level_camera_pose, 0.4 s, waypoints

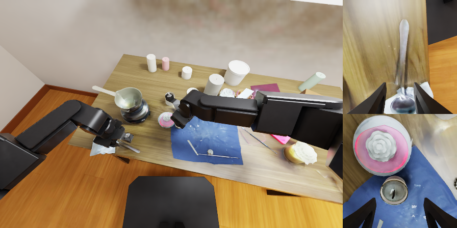R 60 523 276, -11 99 10, 66 -1 75, 63. L -204 532 178, 17 98 -5, -33 0 -94, 35. Base. Camera 579, 2 86 51, 100 -2 0
R515631319489599510566499575063 L449633294517598495467500406035 B500500500

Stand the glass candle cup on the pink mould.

R514638319490599510567500575064 L449633294517598495467501406036
